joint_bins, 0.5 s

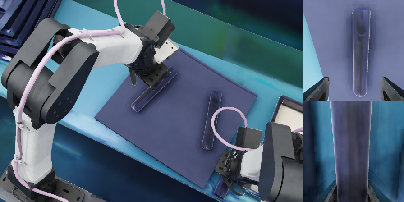R joints 11 129 37 11 4 16, 272 -189 21, 16 -4 -99, -9 -100 2, 31. L joints -13 120 71 -29 1 5, 396 134 144, 19 -7 -98, -32 -95 0, 57. Camera 65 -25 959, 30 14 -94, 43 -90 0

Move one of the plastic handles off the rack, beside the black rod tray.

129 128 128 128 129 128 58 128 128 128 129 128 128 161
